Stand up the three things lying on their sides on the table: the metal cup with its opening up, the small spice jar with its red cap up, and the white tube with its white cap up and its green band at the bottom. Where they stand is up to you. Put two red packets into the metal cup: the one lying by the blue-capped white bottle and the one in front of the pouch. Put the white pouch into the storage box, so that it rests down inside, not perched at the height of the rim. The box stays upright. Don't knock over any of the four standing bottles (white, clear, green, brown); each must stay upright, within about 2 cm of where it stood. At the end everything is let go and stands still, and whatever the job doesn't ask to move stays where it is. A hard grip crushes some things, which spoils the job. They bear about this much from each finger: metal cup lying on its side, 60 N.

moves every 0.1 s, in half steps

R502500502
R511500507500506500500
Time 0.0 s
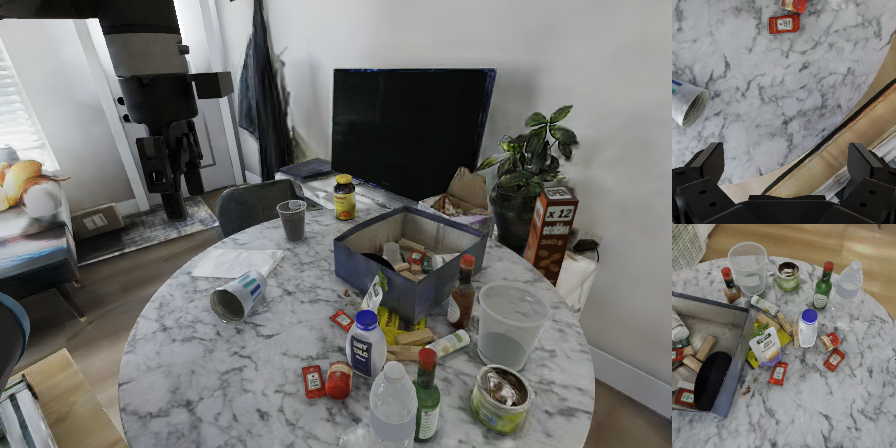C527 R448542352499600497513498401085

R523502514500516502500
R540504522500526502500
R559506532500536504500
R577510543498546504500
R593516551498556504500
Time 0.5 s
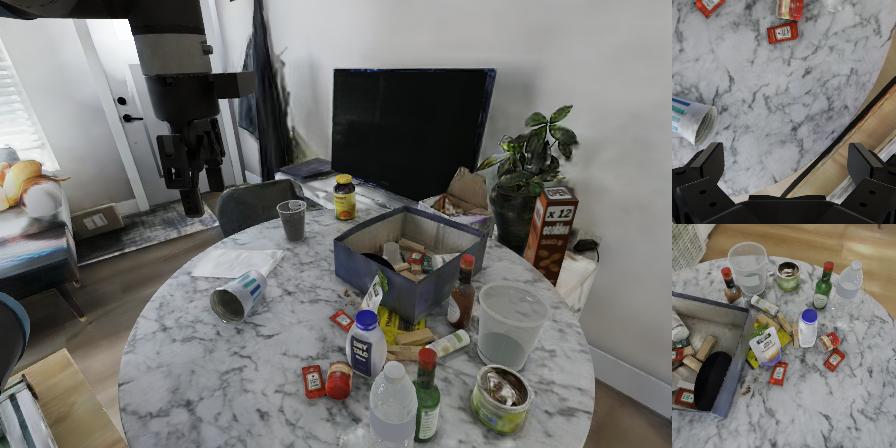C527 R453542355498600498502498400085

R608524560499566506500
R623534566497574506500
R634546573497580506500
R642558579497584506500
R649572582495588507500
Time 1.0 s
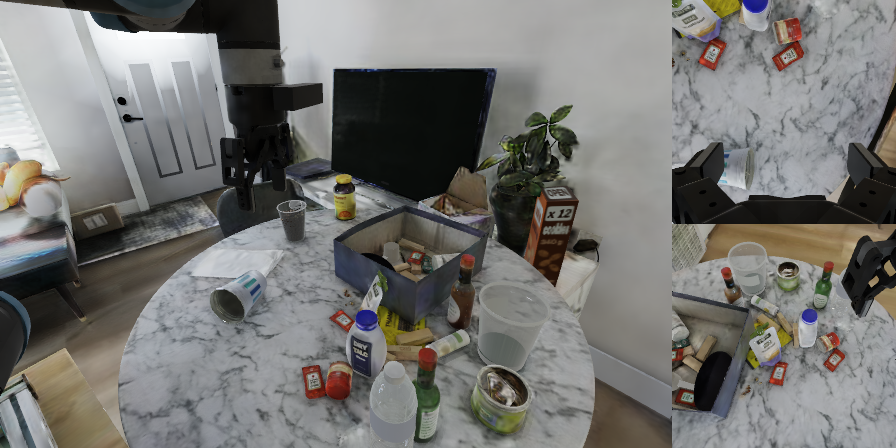C527 R473548366494600498462496408085

R651584584495590507500
R653598584493592509500
R651610582493594509500
R646620578491592509500
R638628575491590509500
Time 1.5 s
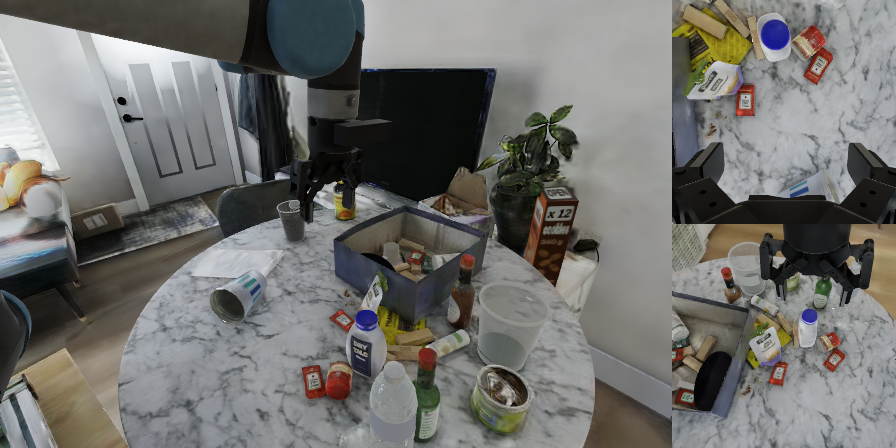C527 R495562378489599498424491435085

R629634570491588509500
R619636565491584507500
R608634558491578507500
R595628551491570507500
R582620542491562507500
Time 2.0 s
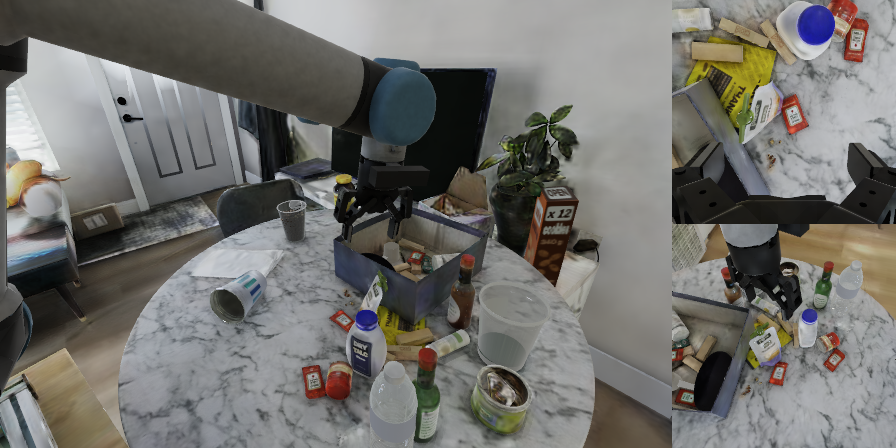C527 R513581388485599499405485472085

R568606536492552505500
R553588527492542505500
R538566518494530505500
R523544510496520502500
R513526505498512502500
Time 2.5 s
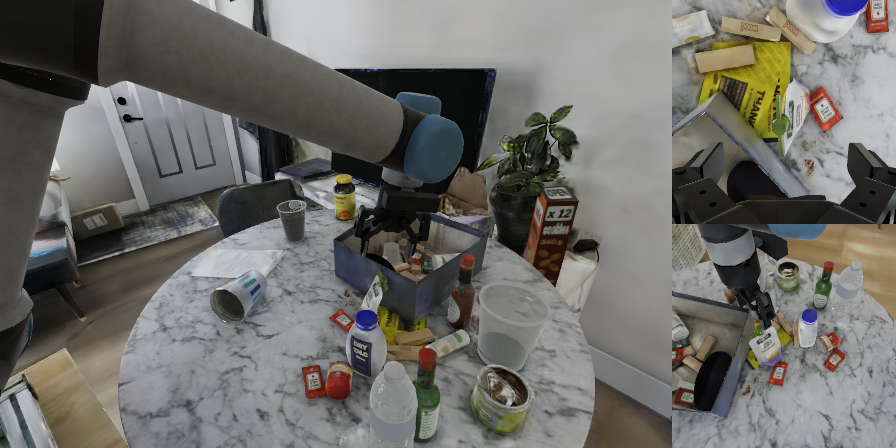C527 R521592392483599499402483493085

R506516501498506502500
R502510500
R502506500
R500504498
hold
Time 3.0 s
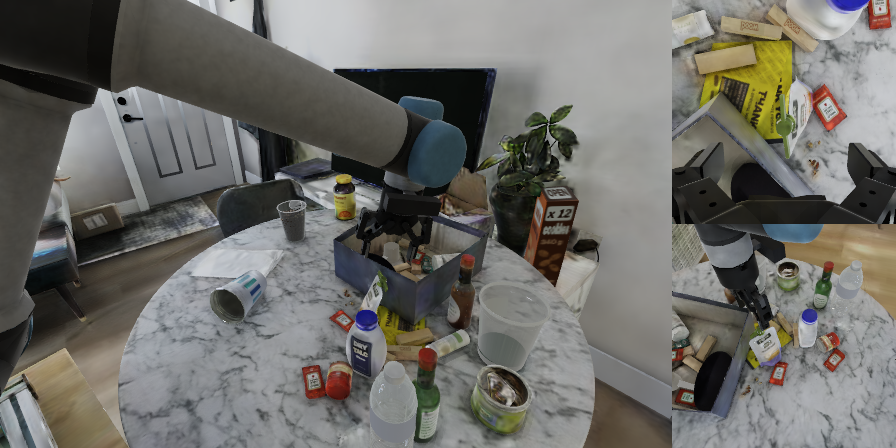C527 R521594393482598499402482495085

hold
hold
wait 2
R496512498502500500461
R494522499502500498461
R492534497502500498461
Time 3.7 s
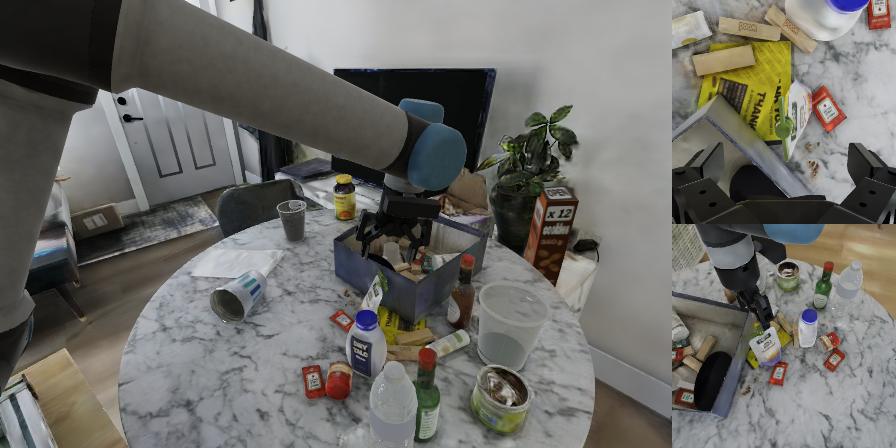C527 R521595392482598499402482495085

R490540497
R488544497500500500472
R488546497500500500486
R488548497
R488550499
